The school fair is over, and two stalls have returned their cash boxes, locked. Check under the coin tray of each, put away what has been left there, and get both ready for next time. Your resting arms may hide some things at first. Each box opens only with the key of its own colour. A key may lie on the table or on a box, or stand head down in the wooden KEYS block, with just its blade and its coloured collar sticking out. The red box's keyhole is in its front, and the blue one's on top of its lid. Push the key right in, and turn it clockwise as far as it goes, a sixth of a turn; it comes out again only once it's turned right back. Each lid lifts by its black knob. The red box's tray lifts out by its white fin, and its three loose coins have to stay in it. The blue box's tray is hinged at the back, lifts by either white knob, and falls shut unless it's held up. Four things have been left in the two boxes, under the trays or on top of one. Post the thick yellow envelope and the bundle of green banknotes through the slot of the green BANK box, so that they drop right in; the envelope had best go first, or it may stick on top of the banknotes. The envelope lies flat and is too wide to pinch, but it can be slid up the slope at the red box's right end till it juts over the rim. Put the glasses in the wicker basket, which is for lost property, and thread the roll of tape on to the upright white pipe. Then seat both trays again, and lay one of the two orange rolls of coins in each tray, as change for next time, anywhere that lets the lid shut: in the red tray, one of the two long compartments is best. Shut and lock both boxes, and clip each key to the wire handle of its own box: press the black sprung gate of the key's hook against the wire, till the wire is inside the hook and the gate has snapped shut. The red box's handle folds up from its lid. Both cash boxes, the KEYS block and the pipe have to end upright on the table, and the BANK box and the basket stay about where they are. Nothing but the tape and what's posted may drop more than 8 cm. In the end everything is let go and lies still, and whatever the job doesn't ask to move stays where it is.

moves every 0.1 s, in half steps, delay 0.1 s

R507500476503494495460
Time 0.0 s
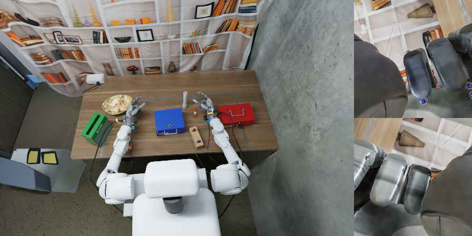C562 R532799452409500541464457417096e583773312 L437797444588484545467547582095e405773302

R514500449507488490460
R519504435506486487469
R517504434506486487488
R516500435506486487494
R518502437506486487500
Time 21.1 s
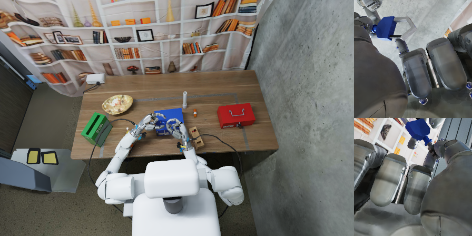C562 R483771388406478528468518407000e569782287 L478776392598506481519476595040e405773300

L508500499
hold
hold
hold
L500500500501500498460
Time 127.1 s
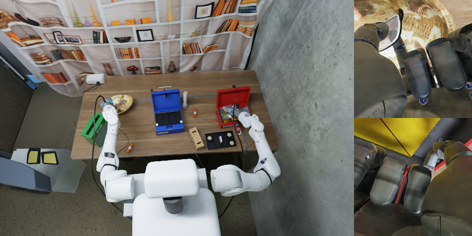C562 R580823428482598500497500400000e610750309 L378821449506599510421498562002e405763322

R499514502
R499516502
R498516503
R498512503
R497504500
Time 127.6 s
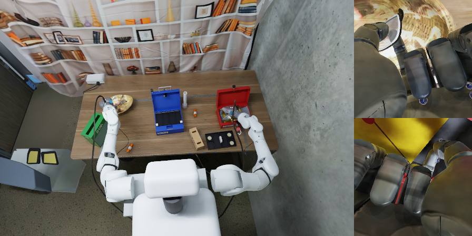C562 R580827428482598500497499400000e609751310 L378821449506599510421498562002e405763322

R499500502
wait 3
R499504502
R499508502
R500510500
R500510500
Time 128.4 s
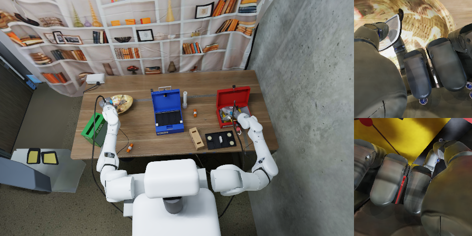C562 R580828428482598500497500400000e608752310 L378821449506599510421498562002e405763322

R499510502
R497510500
R497510500
R500500500
R500500500
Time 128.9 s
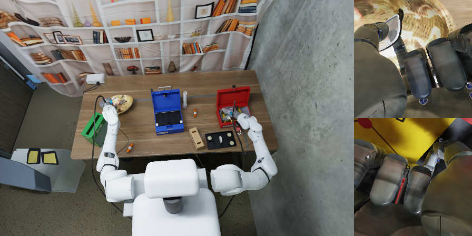C562 R580829429482598501497500400000e608752311 L378821449506599510421498562002e405763322

hold
hold
hold
R514502500 L500500500500500500540
R529500504 L500500500500500500540
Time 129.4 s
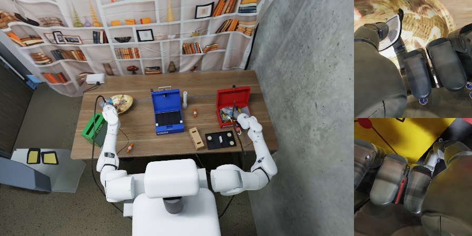C562 R581829429482598500497500400000e608752311 L378821449506599510421498562008e405763322

R541502504 L500500500500500500527
R543502506 L498500499500500500506
R543502506 L500480497
R543500506 L498460496
R543500506 L495440497
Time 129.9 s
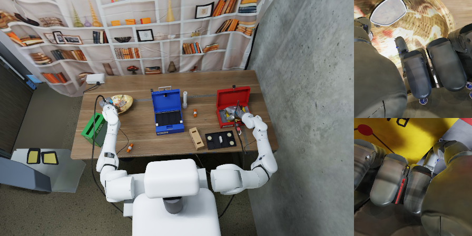C562 R589829430482598500498500400000e608751315 L378818449506599510421499562039e404763321

R541500507 L493436495
R537500506 L495432497
R533502506 L496436499
R524500504 L498442503
R518500503 L498456503
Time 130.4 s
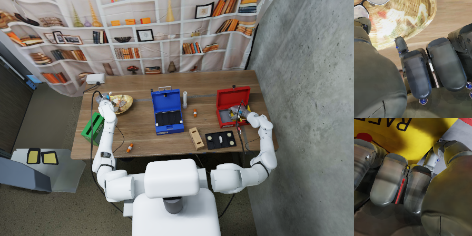C562 R597829431482598500497500400000e607749319 L377805448506599510421499562039e400761321

R520500502 L497476500
R523502502 L496492499
R524502504
R515500503
R512500504
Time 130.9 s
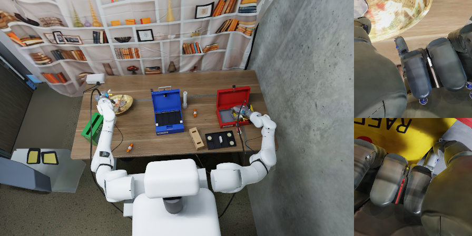C562 R602829431482598500497500400000e606748323 L377800448506599510421498562039e399760321

R513500502
R518500503
R518500503
R515500503
R509500501
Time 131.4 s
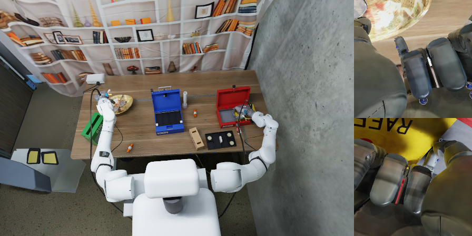C562 R605829431482598500497500400000e606747325 L377800448506599510421498562039e399759321

R503500502
hold
hold
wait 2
R490482498501500498540
R480462498501500498540
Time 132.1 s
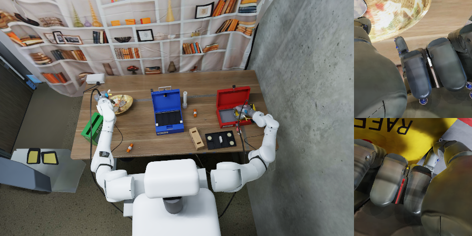C562 R605828432482598500496500400013e606746325 L377800448506599510421498562039e399760321

R491428496502498501525
R507402497
R515424496504506512500
R502460487507512525500
R498498474504516530500
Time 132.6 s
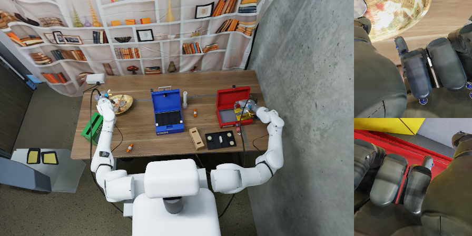C562 R605811431473596504492502400037e612743316 L377800448506599510421498562039e399760321

R498504474504518532500
R501502478504520532500
R503504478503522531500
R505502482500524532500
R503500482500524532500
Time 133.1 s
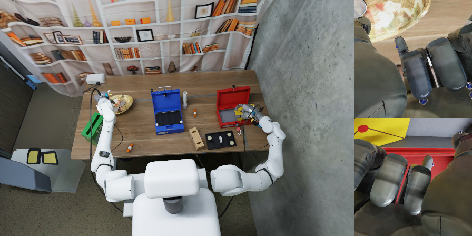C562 R604811427450586513476501403037e612748307 L377800448506599510421498562039e399760321

R504498483498524530500
R506496485498524530500
R506494487496524529500
R508494489496524529500
R510492490495526528500
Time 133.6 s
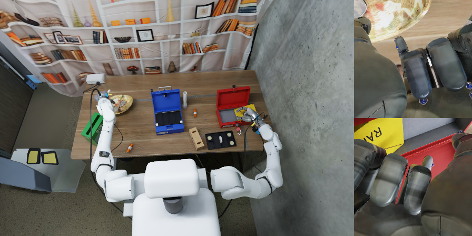C562 R606810423431568526455488412037e610753296 L377800448506599510421498562039e399760321

R511492491493526527500
R511490491493526527500
R513488492493526527500
R516490492490526528500e504494463
R517488493490526528500e504492466
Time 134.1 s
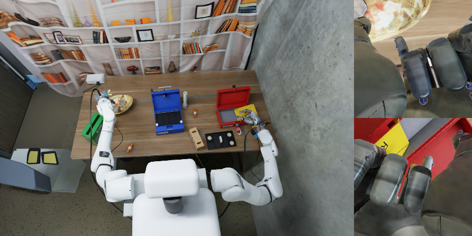C562 R610808422424551540440469426037e609755286 L377800448506599510421498562039e399760321

R519492494488526524500
R520492492487526525500
R523488494489526526500
R526488494490526525500
R528490495488526524500
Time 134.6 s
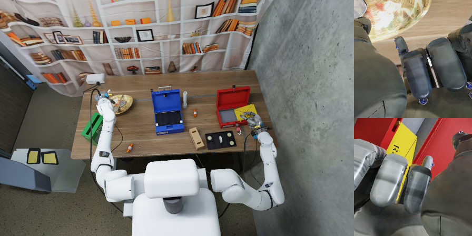C562 R616807420425539554434447446037e609754280 L377800448506599510421498562039e399760321

R531490495487524525500
R535490495487524525500
R541492494487526525500
R542492496489526526500
R545490495489524526500
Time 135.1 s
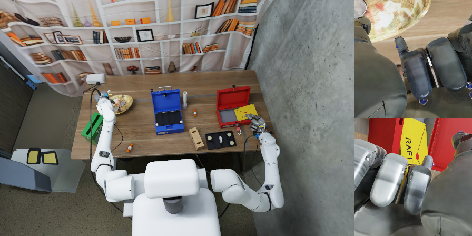C562 R624807418430529566440427469037e608755278 L377800448506599510421498562039e399760321

R551494494488524528500
R557498491488524528500
R559502490489522526500
R555502492491518523500
R546502493493514520500
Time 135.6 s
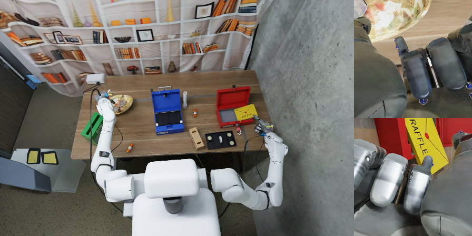C562 R636808416438520575456411487037e608756281 L377800448506599510421498562039e399760321

R528500498496508509500
R521502498498506506500
R520502497499504509500
R521502495499504509500
R520500497498504506500
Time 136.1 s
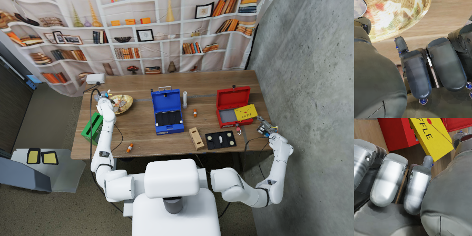C562 R642809414440518578463408492037e609755284 L377800448506599510421498562039e399760321

R516502499498504506500
R516500499500504507500
R516500499499504509500
R514500498498504506500
R507496500
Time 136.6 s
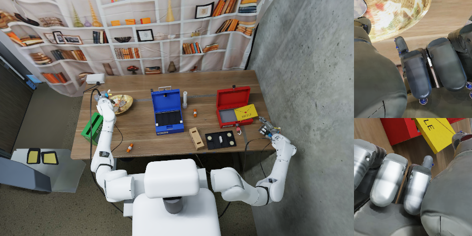C562 R645810414442516580468405495037e610755287 L377800448506599510421498562039e399760321

hold
hold
hold
R502514521502500501495
R506530541503500500495
R503538548
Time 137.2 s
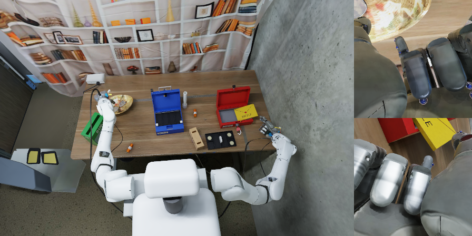C562 R646812417442515580467406494035e609755290 L377800448506599510421498562040e399760321

R496536544
R496522529502500501500
R490512525
R488510524
R486508524
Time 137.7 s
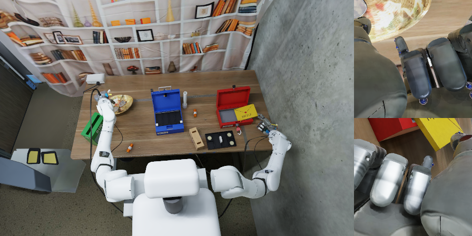C562 R645817425442514580468406493035e608756299 L377800448506599510421498562040e399760321

R491506513
R493504510
R493504510
R491502513
R491502513
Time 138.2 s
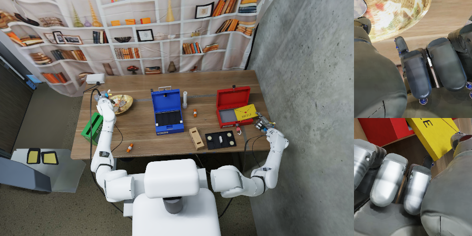C562 R643818428442514580468406493035e607757301 L377800448506599510421498562040e399760321

R491504513
R492504511
R497502505
R499502502
hold
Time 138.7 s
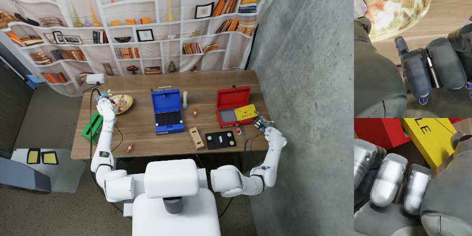C562 R641819430442514580468406493035e606757303 L377800448506599510421498562040e399760321

hold
R500500500500500500466
R500500500500500500466
R500500500500500500494
hold
hold
